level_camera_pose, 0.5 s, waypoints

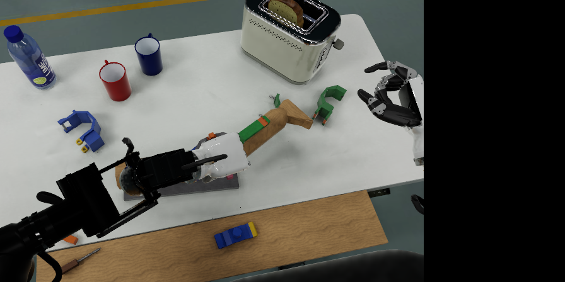R 258 488 369, -87 -45 23, 39 -32 86, 32, tips -59 124 176, -65 178 194, -64 126 142, -82 132 131, -102 138 120. L 35 734 308, 7 100 3, 92 -7 38, 23, tips 20 126 183, 21 186 193, 28 136 142, 50 141 136, 71 145 129. Camera 867, 0 89 46, 100 0 0
R564622342413455523539468586032t500500500i500500500m500500500r500500500l500500500 L509684327507600503592493538023t500500500i500500500m500500500r500500500l500500500

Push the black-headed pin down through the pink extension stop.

R564622342413455523539468587037t500501500 L499676325508600501588492547030i500499500
